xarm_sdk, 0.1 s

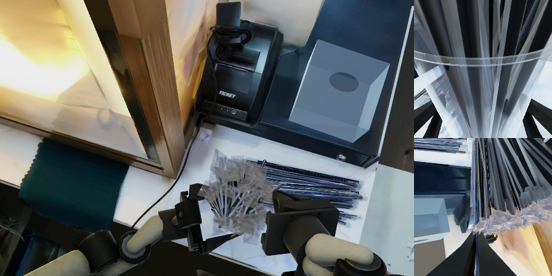R 381 -8 230, 57 43 -70, -40 89 22, 2. L 372 51 51, 47 -88 -8, -88 -47 0, 75. Camera 204 54 984, 30 9 -95, 29 -96 0
right.set_servo_cartesian([381.4, -7.9, 230.3, 162.6, 43.1, -167.7])
right.set_gripper_position(20)
left.set_servo_cartesian([371.7, 50.6, 51.4, -177.2, -85.3, -64.5])
left.set_gripper_position(709)

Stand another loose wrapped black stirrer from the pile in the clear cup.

right.set_servo_cartesian([381.7, -6.7, 209.2, 160.9, 42.5, -166.8])
right.set_gripper_position(0)
left.set_servo_cartesian([371.7, 50.6, 51.4, -177.4, -85.3, -64.4])
left.set_gripper_position(647)
